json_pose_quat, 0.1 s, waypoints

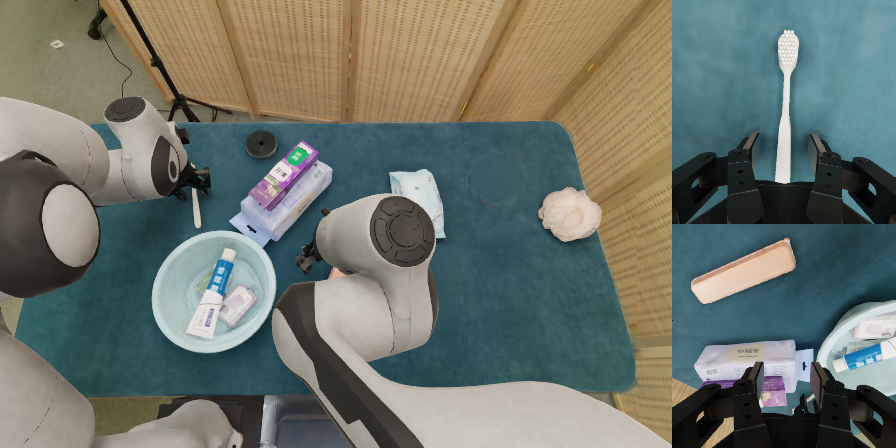R 354 13 228, 27 30 -91, -74 67 1, 42. L 547 352 18, 0 0 -100, 27 -96 0, 44. Camera 140 -24 854, 37 1 -93, 3 -100 0
{"right": {"position": [0.354, 0.013, 0.228], "rotation": [0.190, -0.394, 0.895, 0.086], "gripper": 0.042}, "left": {"position": [0.547, 0.352, 0.018], "rotation": [0.002, -0.990, -0.138, -0.002], "gripper": 0.044}}

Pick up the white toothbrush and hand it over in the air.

{"right": {"position": [0.353, 0.013, 0.228], "rotation": [0.186, -0.397, 0.895, 0.085]}, "left": {"position": [0.545, 0.352, 0.020], "rotation": [-0.003, -0.990, -0.139, 0.002], "gripper": 0.030}}
